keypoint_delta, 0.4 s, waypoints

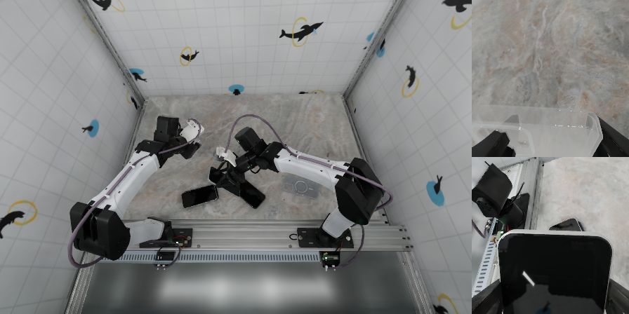R -86 684 304, -81 54 -22, -4 33 94, 71. L -193 681 462, 30 74 61, 71 26 -66, 52. Camera 852, -3 87 49, 100 4 0

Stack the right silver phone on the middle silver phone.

R425512499565578513564552485 L489535511424538446485564401
